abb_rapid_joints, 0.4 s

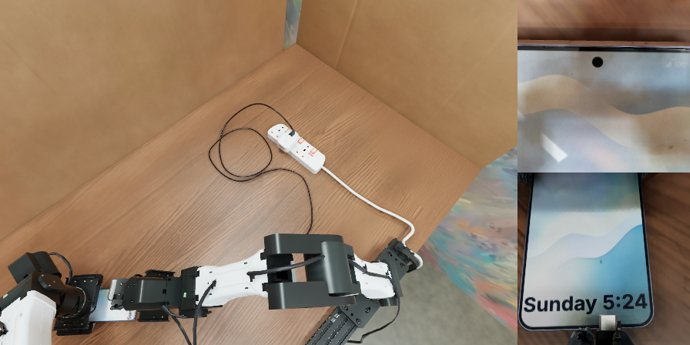R joints 49 128 80 2 2 2, 372 178 38, 49 53 -70, 73 -68 0, 10. L joints 1 130 97 -54 -4 -48, 441 272 18, 4 6 -100, 76 -66 -1, 75. Camera 147 0 773, 33 -32 -89, -69 -72 0
T_ROB_R: MoveAbsJ [49.1,127.9,80.4,1.8,2.2,2.1], vmax, fine, tool0;
T_ROB_R: g_MoveTo 9.8;
T_ROB_L: MoveAbsJ [1.3,130.5,96.9,-54.0,-4.1,-48.4], vmax, fine, tool0;
T_ROB_L: g_MoveTo 75.4;

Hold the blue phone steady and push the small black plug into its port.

T_ROB_R: MoveAbsJ [50.1,130.9,80.9,0.7,2.2,2.4], vmax, fine, tool0;
T_ROB_R: g_MoveTo 0.0;
T_ROB_L: MoveAbsJ [1.4,130.8,97.3,-54.7,-4.3,-48.6], vmax, fine, tool0;
T_ROB_L: g_MoveTo 69.0;
